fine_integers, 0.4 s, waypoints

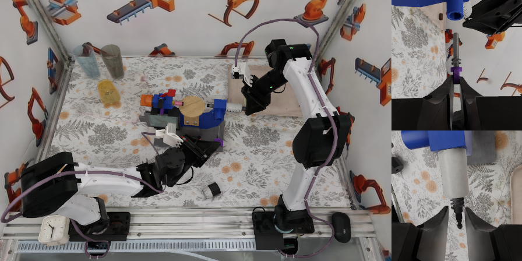R 335 -188 205, -4 59 -80, 96 -21 -20, 21. L 202 -71 203, 78 -61 -15, -2 -26 97, 8. Camera -172 7 954, 49 -2 -87, -1 -100 2
33515,-18821,20511,-20498,-15516,-4655,2148,20206,-7051,20339,16843,6020,8189,773

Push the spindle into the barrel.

33606,-19381,20414,-20763,-15573,-4499,2138,20207,-7051,20337,16858,6009,8179,0
